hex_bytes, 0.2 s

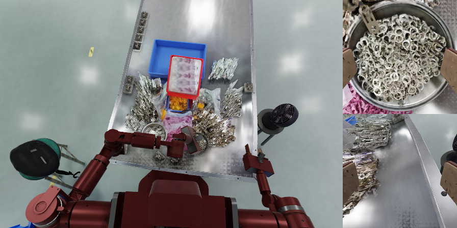R 440 1085 230, 6 41 91, 92 32 -21, 74. L 134 1107 275, 39 91 14, 33 1 -94, 74. Camera 1167, -1 93 37, 100 1 0

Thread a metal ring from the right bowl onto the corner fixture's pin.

8008008008008008000077FA80180680080080015B
